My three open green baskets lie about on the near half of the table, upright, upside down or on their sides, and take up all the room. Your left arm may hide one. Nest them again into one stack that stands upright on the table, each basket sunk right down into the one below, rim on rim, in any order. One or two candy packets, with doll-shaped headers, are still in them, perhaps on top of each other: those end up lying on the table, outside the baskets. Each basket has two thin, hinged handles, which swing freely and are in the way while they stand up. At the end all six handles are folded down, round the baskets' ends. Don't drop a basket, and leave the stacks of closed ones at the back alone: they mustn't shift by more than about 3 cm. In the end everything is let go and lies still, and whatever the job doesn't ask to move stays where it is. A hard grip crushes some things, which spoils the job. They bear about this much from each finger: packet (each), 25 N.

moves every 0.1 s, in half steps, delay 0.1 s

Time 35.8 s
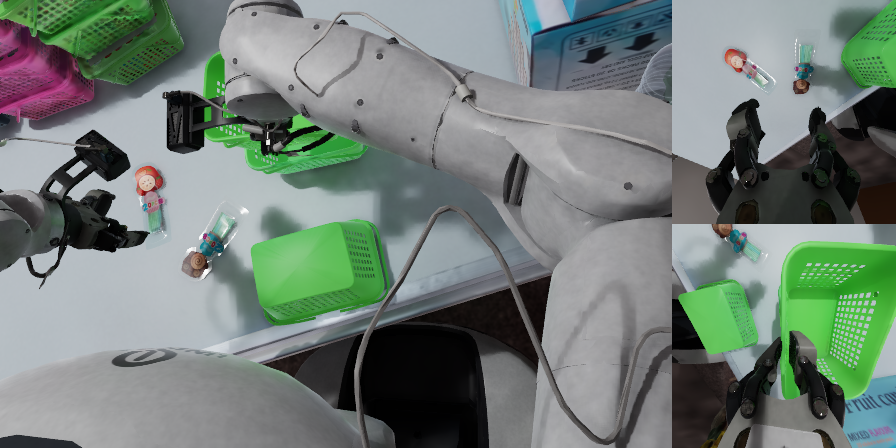C569 R420670323460591509497489599008e515604277 L360674296502598520580510441065e315576229

R503512510504490500492
R504510512506490499492
R503508510504492500492
R501504506
hold
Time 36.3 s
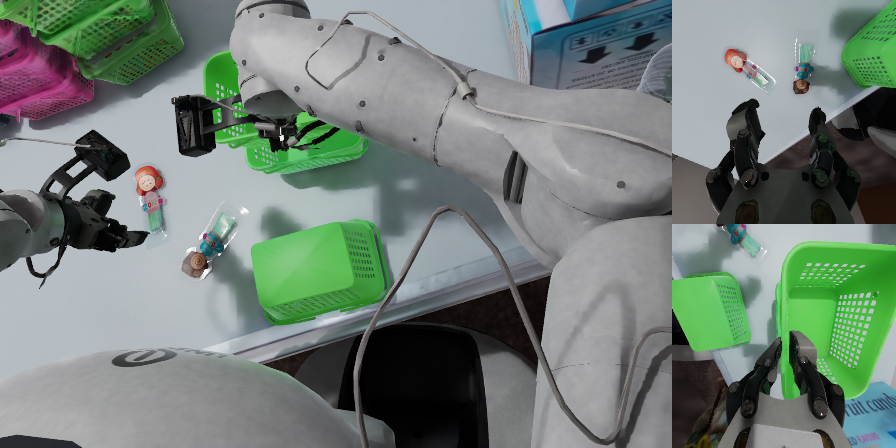C569 R421672324458590509490485598008e514603277 L360674296502598520580510441065e315576229

hold
hold
R499524498499496498492
R500546496
R503568494497496499492
R503574492496496500492
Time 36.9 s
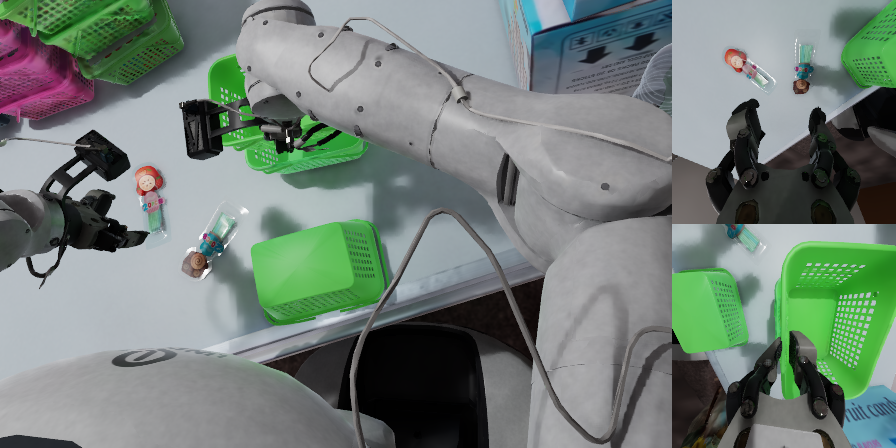C569 R420678325458591508488485598008e513605276 L360674296502598520580510441065e315576229

R503554494
R502544495
R499540498
R500544496
R500526496
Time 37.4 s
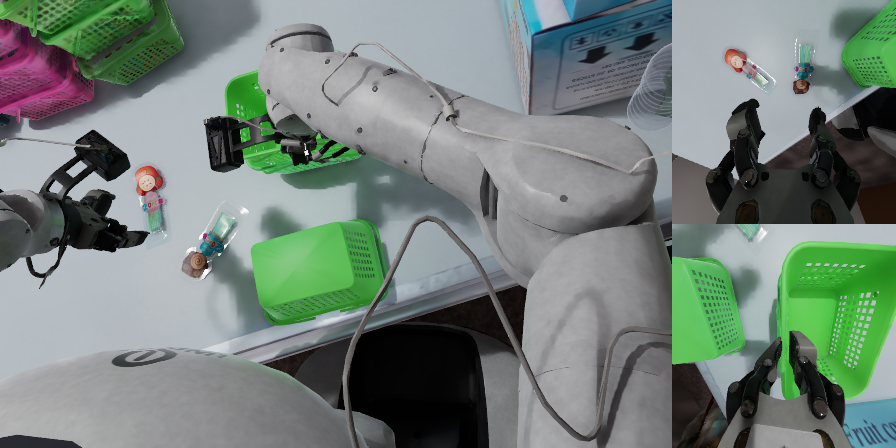C569 R421690324458591507487486598008e509608275 L360674296502598520580510441065e315576229

R500522496
R499520498
R501524497
R501520497
R501516497
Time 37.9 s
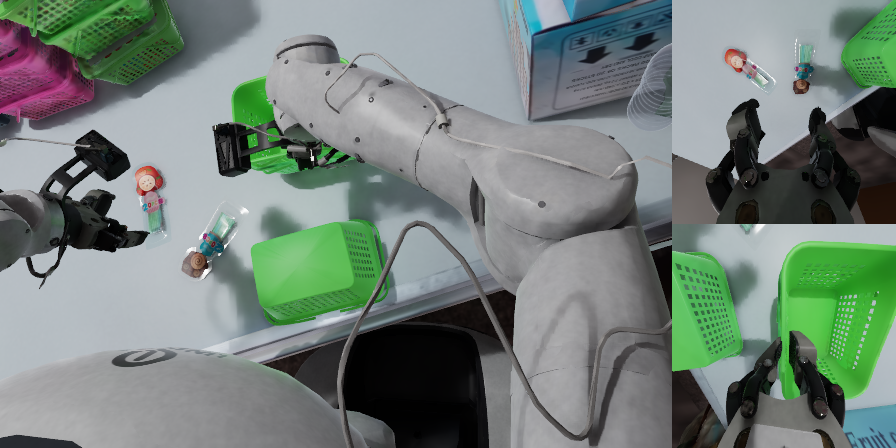C569 R421695324458591507487487598008e507610274 L360674296502598520580510441065e315576229

R501514497
R500516496
R501516497
R501510497500500500524
R501506497500500500524
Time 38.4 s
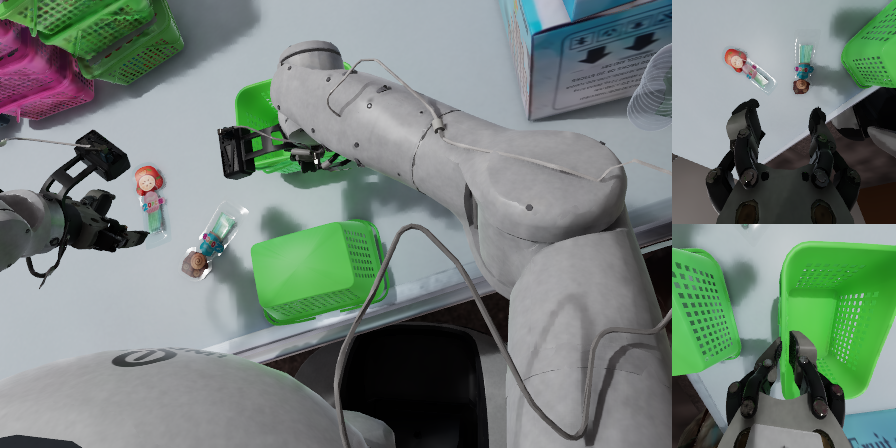C569 R421698324458590507486487598010e506611273 L360674296502598520580510441065e315576229

R503506496499500498519
R501504497
hold
hold
hold
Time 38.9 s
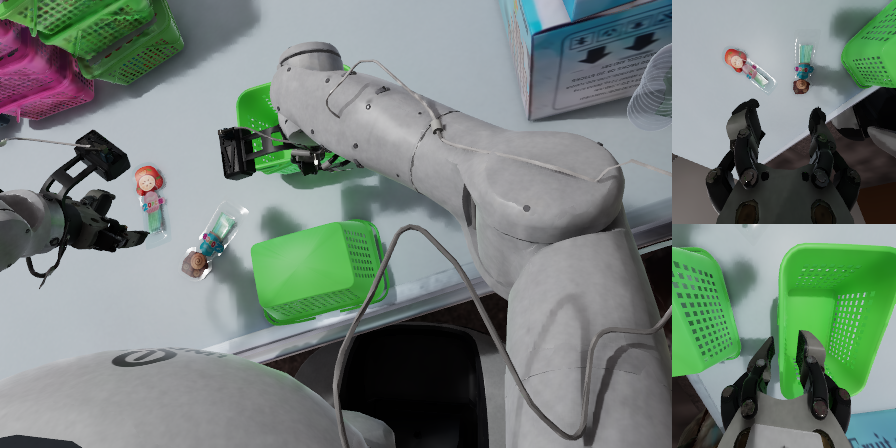C569 R421699324459591506486487598031e506610273 L360674296502598520580510441065e315576229

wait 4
R511478499
R520456499
R526428489499498503540
R528414476498498505540
R520438456497498506540
R510464441497498506540
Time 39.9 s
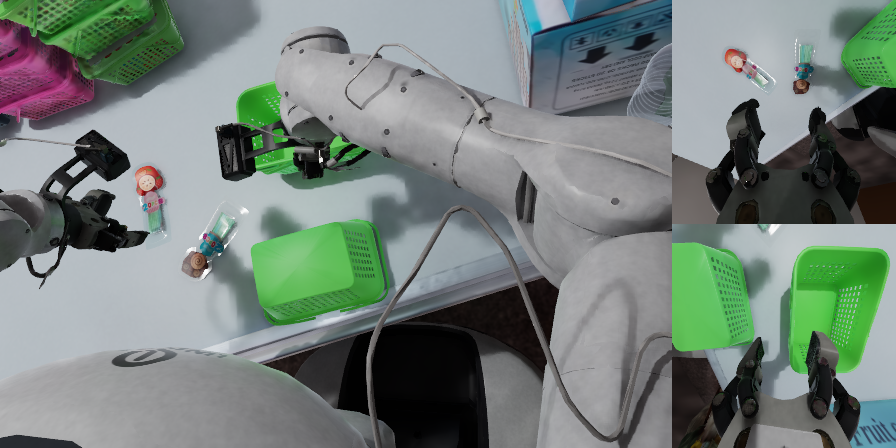C569 R426687319458591503485490598068e517609273 L360674296502598520580510441065e315576229

R503482428496496505540
R500490426496496505531
R498498427494496505516
R499502424493496504506
R498508427495498503500e521528471
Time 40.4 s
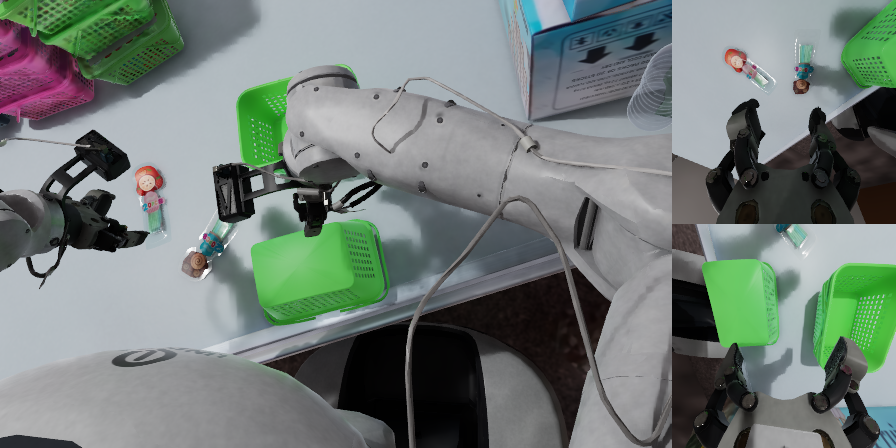C569 R427683301454589498483493598118e527611270 L360674296502598520580510441065e315576229

R495510433496496505500e515530472
R494510445496498505500
R495506460497500504500
R496502475
R497508481498498501500
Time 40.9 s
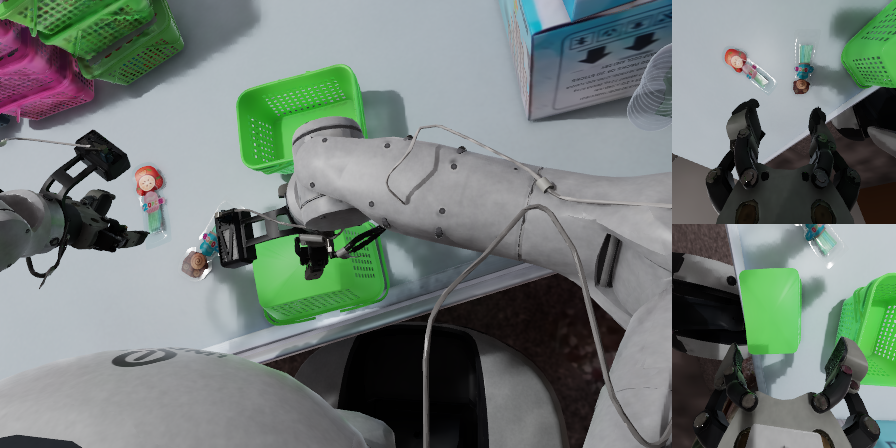C569 R426686287452588494481497598119e530615265 L360674296502598520580510441065e315576229

R496510484
R496512484498500501500
R494510488
R494508489499500503500
R494508489
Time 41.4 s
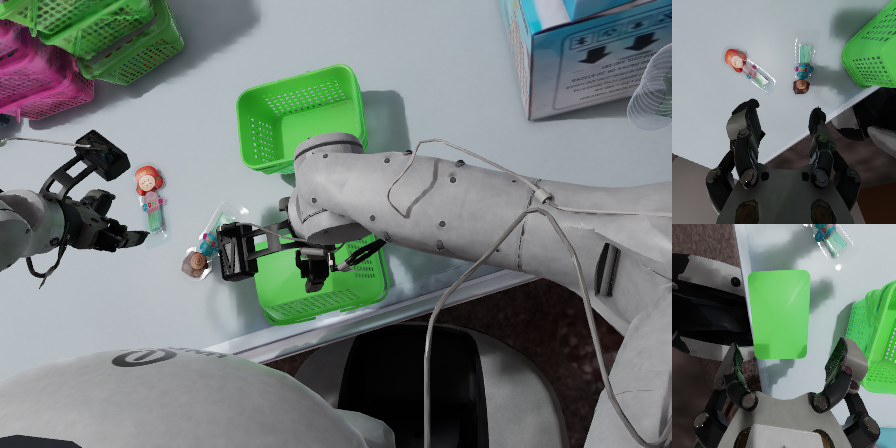C569 R425688283452587492480498598119e530617263 L360674296502598520580510441065e315576229

R497510490498500501500
R498508492
R498504496
hold
hold
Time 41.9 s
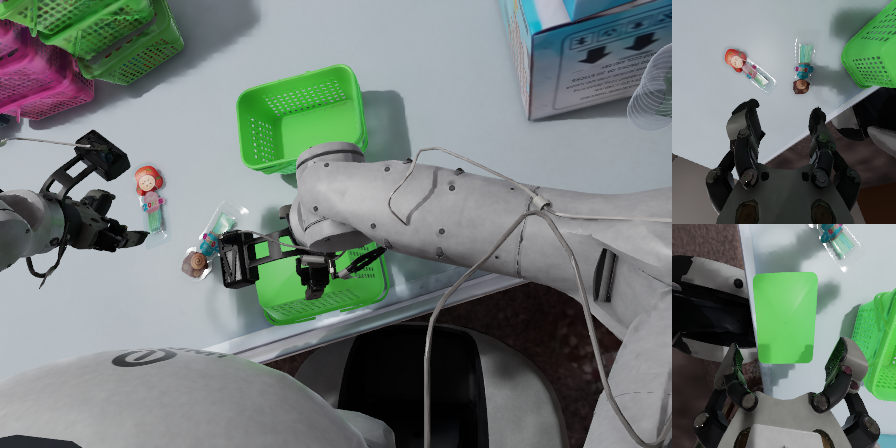C569 R425690281451587491480499598119e530618262 L360674296502598520580510441065e315576229

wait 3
R493516499
R486532498
R487542496
R489538497
R493530495
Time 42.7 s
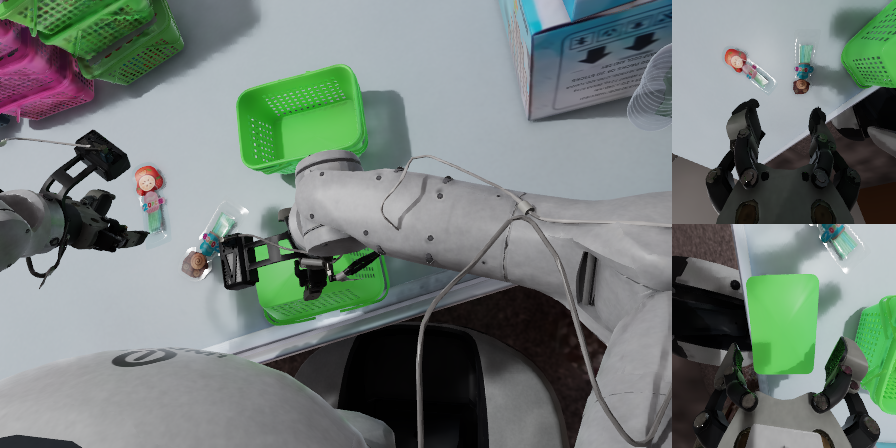C569 R422695282451587492480498598119e527620262 L360674296502598520580510441065e315576229

R494524497
R494520497
R496516497
R496514497
R497516499
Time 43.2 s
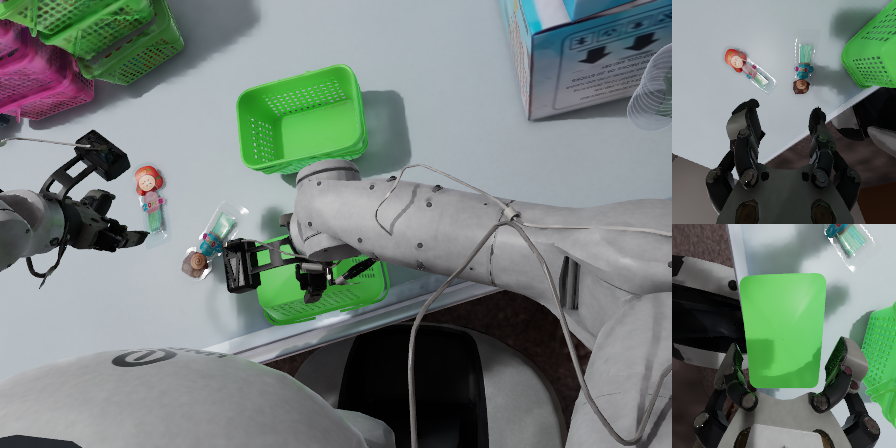C569 R420701281451587492481498598119e524622261 L360674296502598520580510441065e315576229

R496516497
R498512496
R499506498500500500460
R500502500500500500460
R502500499500500500460
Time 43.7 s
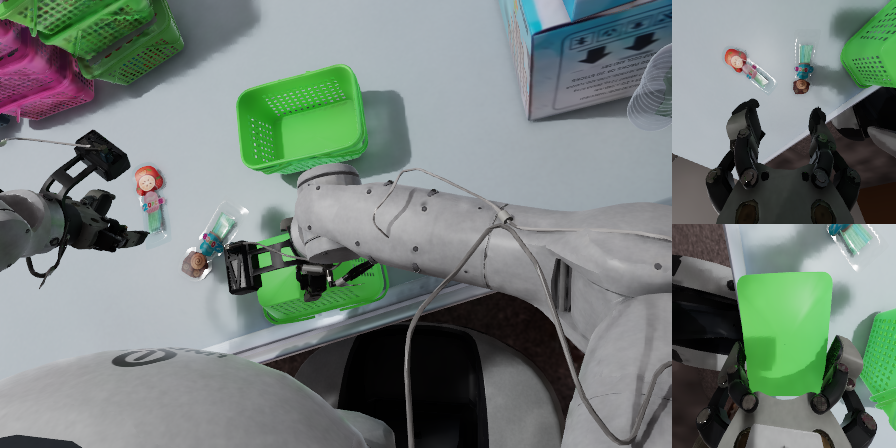C569 R419703281451587492480498598111e523622261 L360674296502598520580510441065e315576229

R502500499500500500460
R502500499500500500460
hold
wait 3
R500474500 L501500502500500500494
R500448500 L501500502500500500494
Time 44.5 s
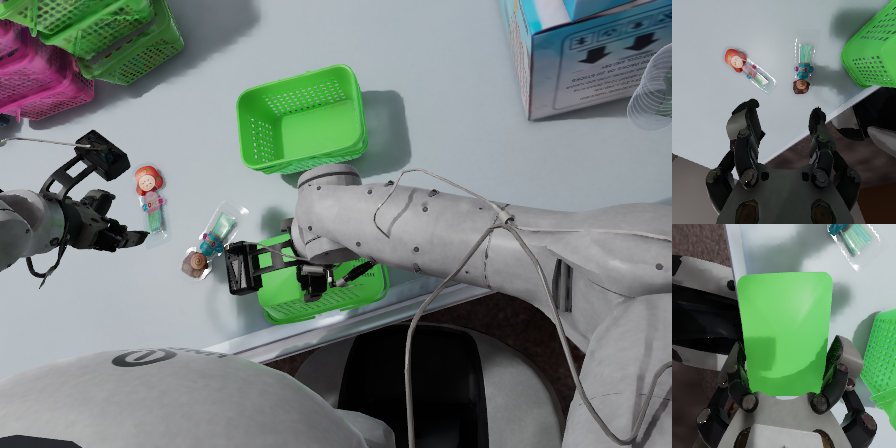C569 R420703280451587491480499598111e523622261 L360674296502598520580510441064e315576229

R496426505502498504490 L500500500500500500487
R496418509506498503490 L500500500500500500487
R497446508 L500500500500500500489
R497454504516492505490 L500500500500500500495
R504456500529486508490
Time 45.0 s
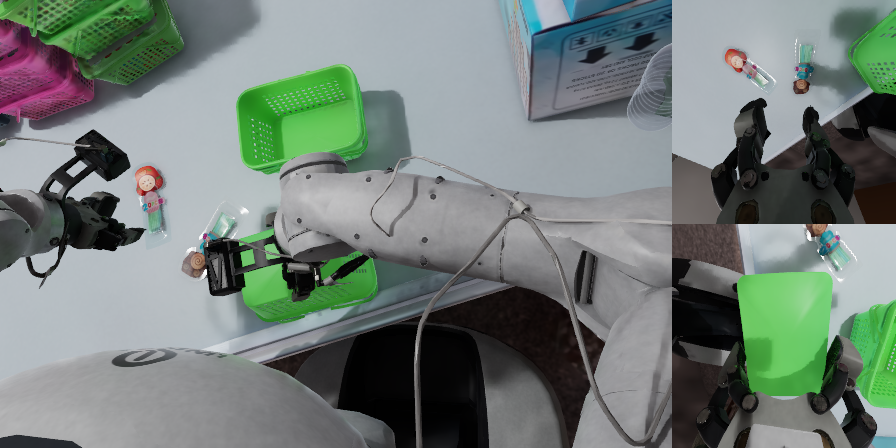C569 R420689280450587494479495598111e528619263 L360674296502598520580510441047e315576229

R508450498535482511490 L516486505496496484500
R512454496533480512490 L533474512493494470500
R513460500533480512490e544492481 L530464523494490467500
R514462502533482512490e544494477 L532464522493490465500
R516466501530482514490 L532464522493490465500
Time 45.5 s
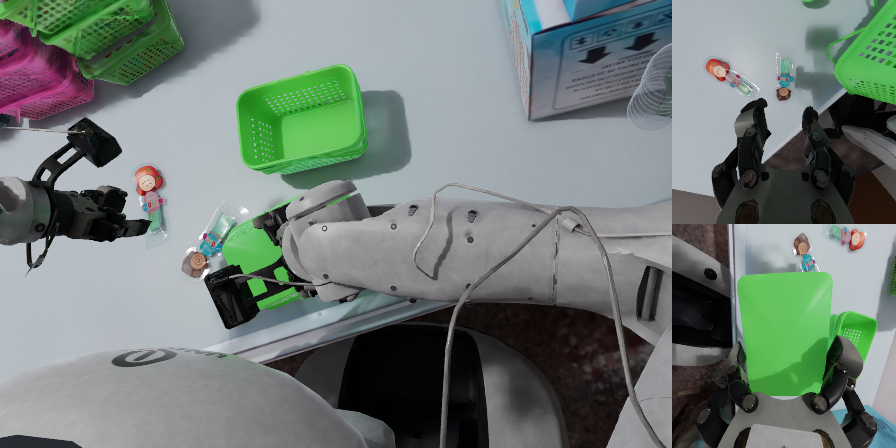C569 R422678281442581511466463587111e538616260 L368669297523596514583489445046e314574229

R516466501531482516490 L529466521493490465500
R522472502531482516490 L531466520491490466500
R521472505531482516490 L531466520489490465500
R522476509529484517490 L537468519488492463500
R522474509530484518490 L537468519489492465500
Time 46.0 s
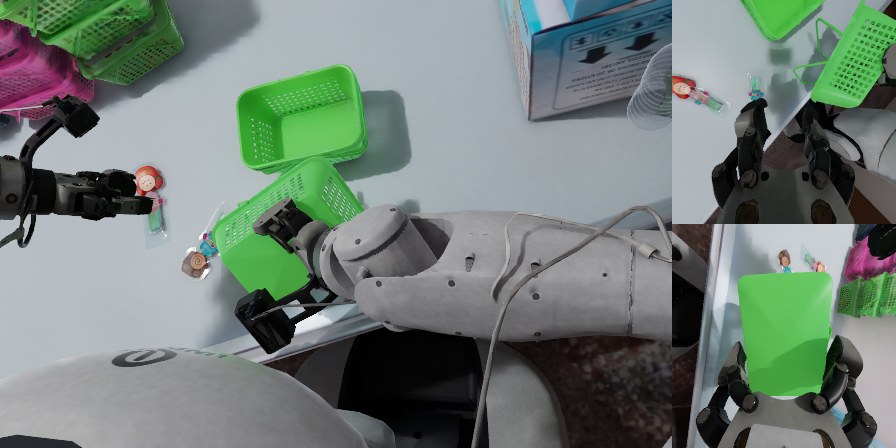C569 R426669282428566522461436566111e550611254 L378661301552585509578457454046e315575229

R525478509530482518490 L538468516489492465500
R523480510528482519490 L538468516486492464500
R526484516526484520490 L538470516486494464500
R527486518526484520490 L539468518486494464500
R528488519526484520490 L539468518484494465500
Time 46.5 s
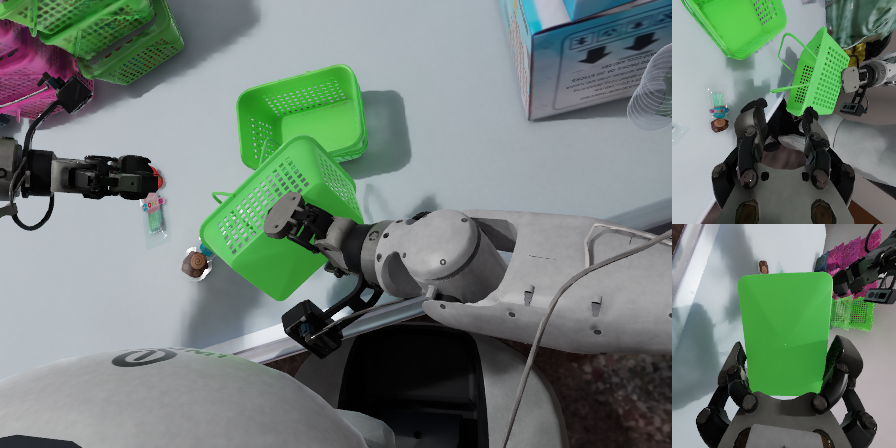C569 R431662284413544523467414540111e559606248 L389652304577564503561429466046e317583232

R526488520524484521490 L540468517484496465500
R527490522525484523490 L541470515483496464500
R525492523524484524490e501510488 L541470515483496464500
R517502516513492511490e498512492 L523484510492498480500
R514500518511494512490 L522488507494500483500
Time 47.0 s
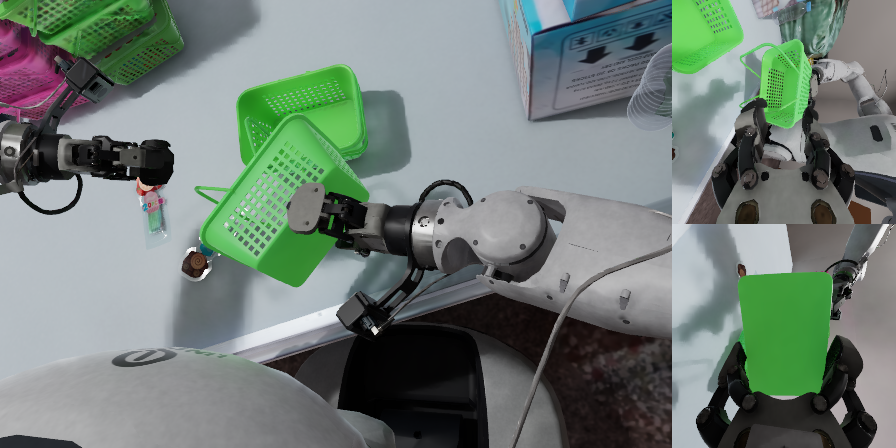C569 R436658287404521517482403517110e561605246 L400644307593538499537409479046e321594236

R509488513514490518490 L525484505489500479500
R515496519514492513490 L528484506489500479500
R506498512509496509490 L516492505494500488500
R506500511506496508490 L514494502494500489500
R504498507506494508490 L516496501494500489500
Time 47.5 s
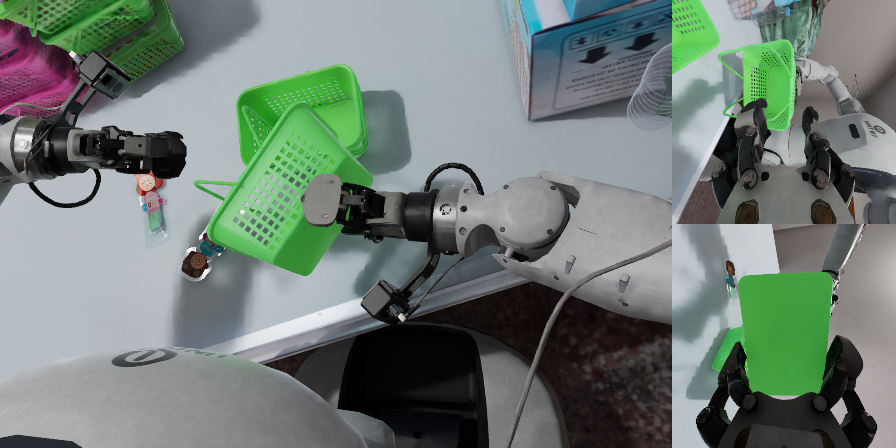C569 R439657289401508511492401507110e559607246 L405640308597523497523404485046e324599239

R505498513506496508490 L515498499494500489500
R504498512505498509490 L512498498494500492500
R503500510504498507490 L511498499495500494500
R502500508503496505490 L511498499496500493500
R503496510505496506490 L511498499495500491500
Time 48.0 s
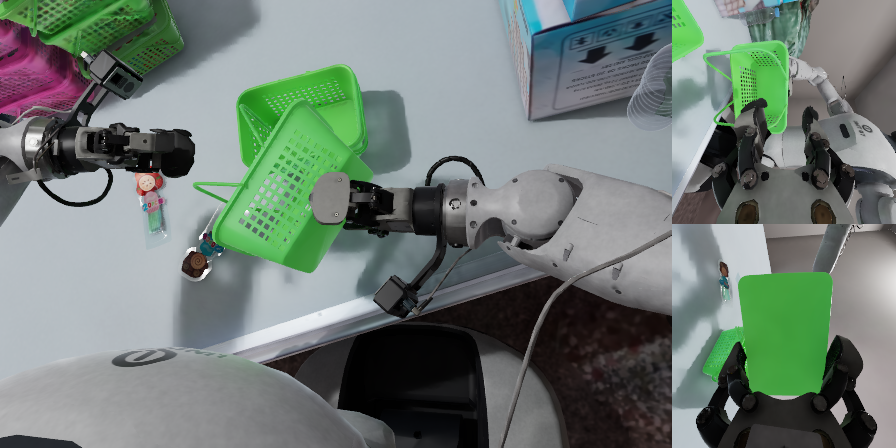C569 R440657290400502507499400502110e557609247 L408639309599516496515402489046e326602240

R503496510505498506490 L511500499495500491500
R502498508 L506502499e501496506
R498498505 L503502496e496492505
R498496505
R498496505
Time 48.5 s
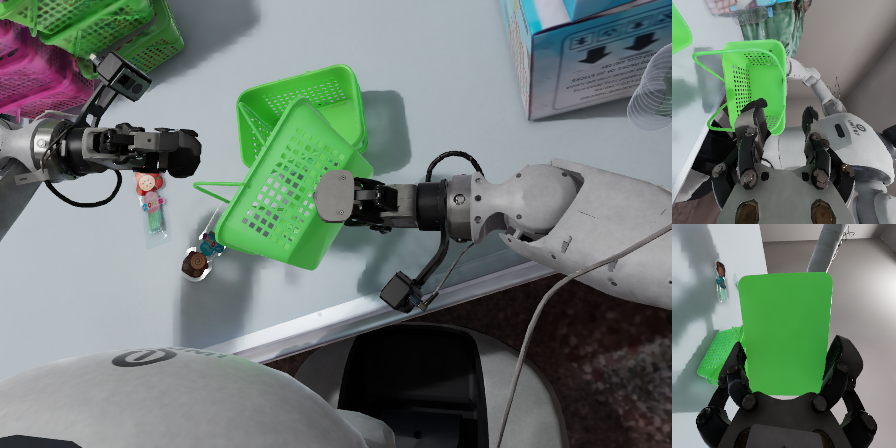C569 R441657290400499506501400500110e556610248 L410639308599511496510401491046e327603241

R498496505
R499498503
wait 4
L521502493501500502500
L542506485
L560508473501500502500
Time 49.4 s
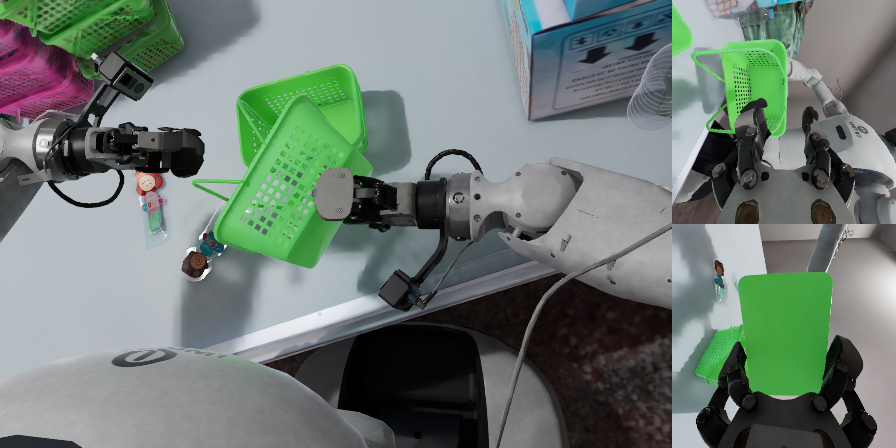C569 R441657291400498506502400500110e556610248 L413639308599512497512401491046e327603240

L565510473
L544504480
L537504485
L537508488
L539506484
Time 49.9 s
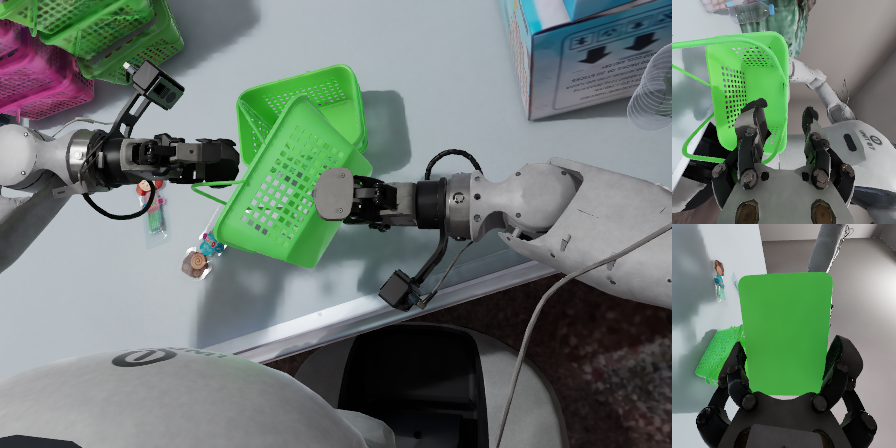C569 R441657291400498506502400500110e556610248 L424641304599513497513401490046e328605239

L524504490
L520502492
L519504493
L520502492
L517502494
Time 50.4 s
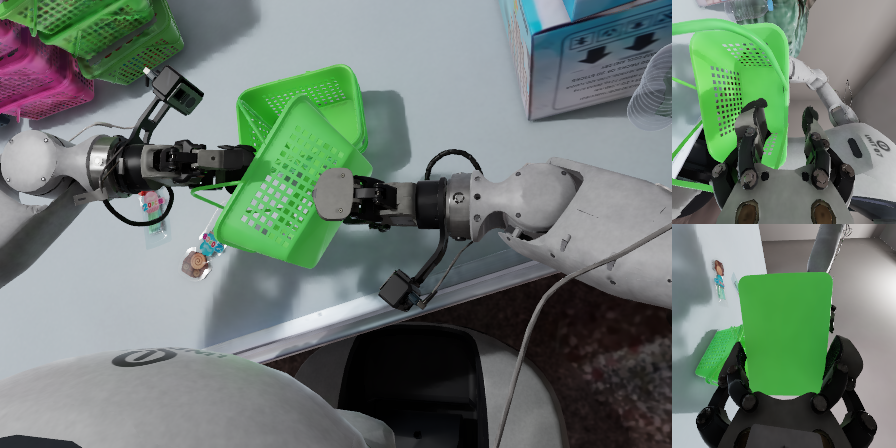C569 R441657291400498506502400500110e556610248 L430641302599513497512401490046e329606240

L515502494
L512502494
L512502494
L513502495
L513502495
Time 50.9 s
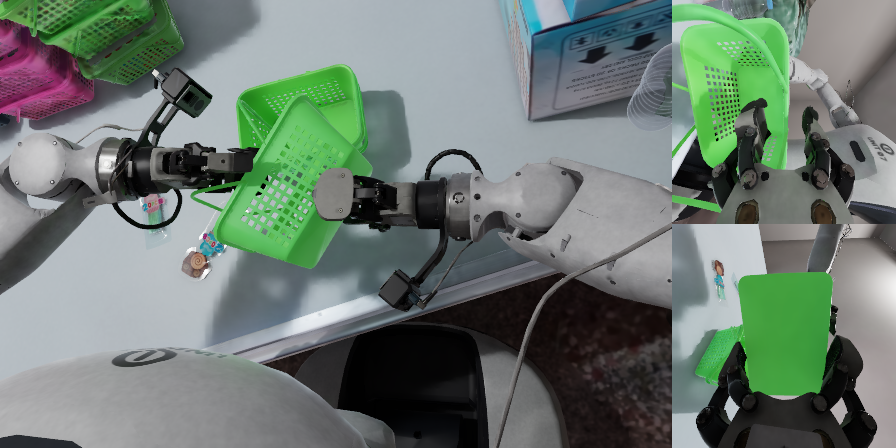C569 R441657291400498506502400500110e556610248 L433642301599513497512401490046e330607240

L507502496500500500460
L504500498500500500460
L502500499500502500466
L502500499500502500485
L502500499500500500492
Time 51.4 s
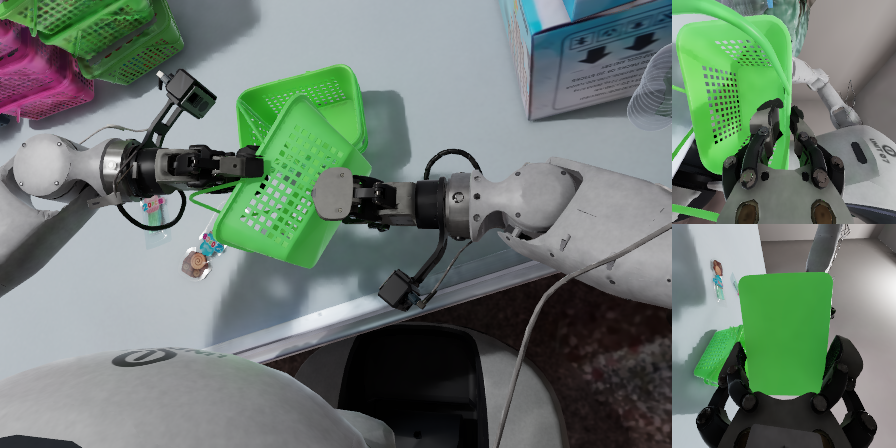C569 R441656291400498506502400499110e556610248 L434642300599513497513401490009e330608240

L502500499500500500492
L502500499500500500492
hold
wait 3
R500500500500500500514
R500500500500500500510
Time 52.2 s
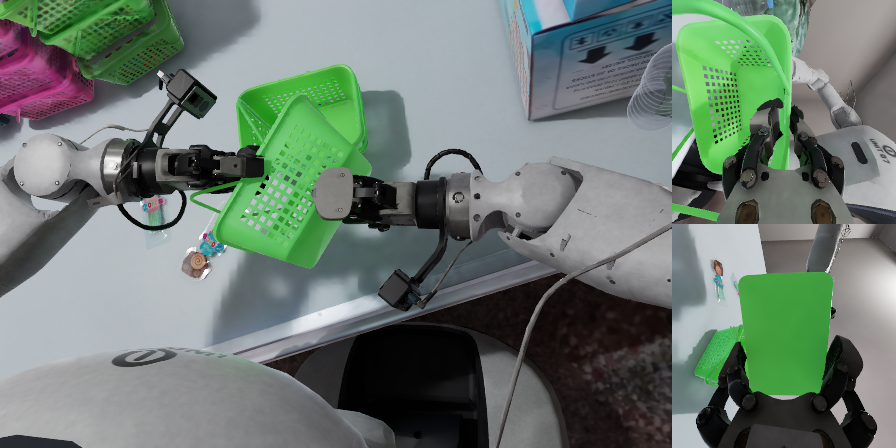C569 R441656291400498506502400500110e556610248 L434642300599513497513401490009e330608240

R500500500500500500508
hold
hold
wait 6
R524500499 L483494511
R546500498 L466488522
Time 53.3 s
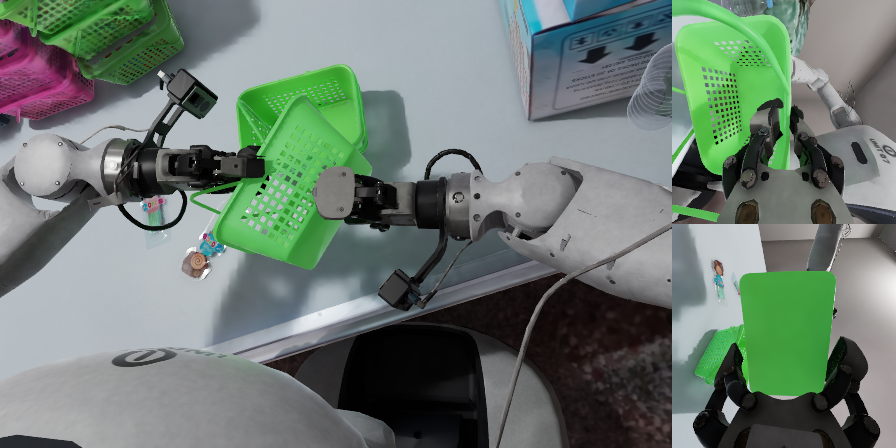C569 R442656291400498506502400500119e556610248 L434642300599513496512401491008e330608240

R563502499 L471484531505506513492
R565502500 L486486530508514528492
R542502503 L500484530509518531492
R515502503 L505488531508518532492
L511492530508520532492
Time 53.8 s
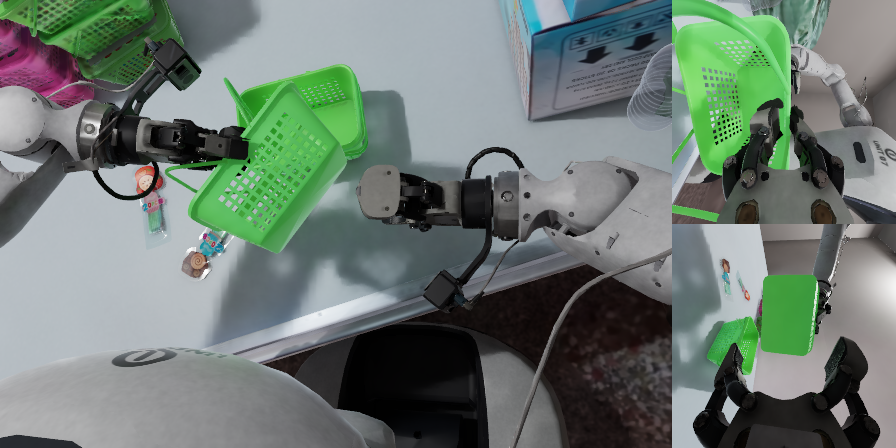C569 R454657290400498506502400500119e561607244 L429641306594531487530406486008e331604248

L514494531510522533492
Re500508491 L515498528511522530492
Re500508491 L514500527513522529492
L513506525515524528492
L515504524515524528492
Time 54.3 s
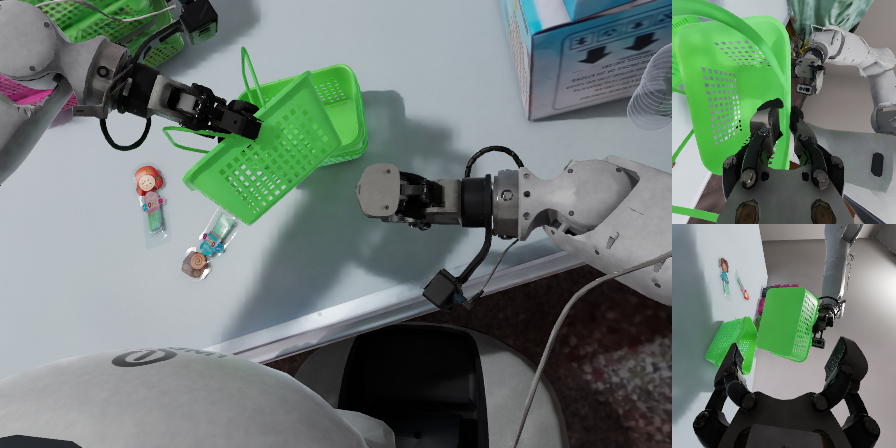C569 R453656291400498506502400499119e561607243 L431642312577558474551419470008e339600263

L513508520517524525492e534458557
L511508517519526524492e528452551
L504514516521526523492
L505514513524526519492
L501518511524526517492
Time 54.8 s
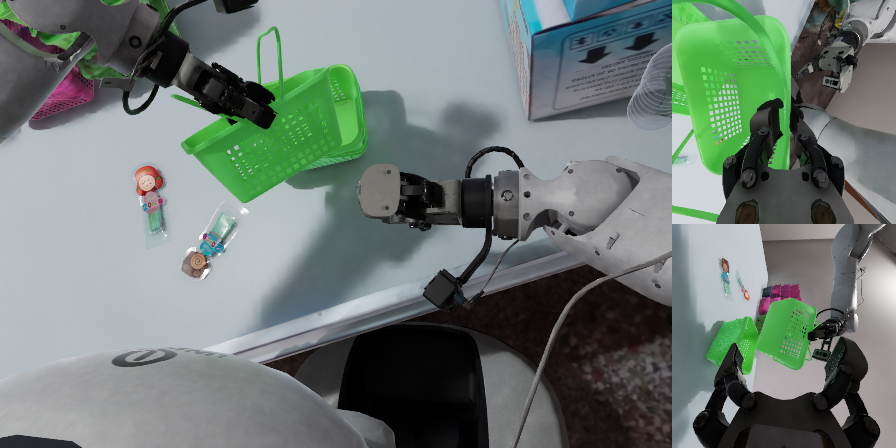C569 R454657291400498506502400500119e561607243 L432646317556578471557439446008e347592275

L502516508525528514492e511462521
L499518507528528510492e501458515
L493518508532526510492
L488522506531524507492
L490522503530526502492
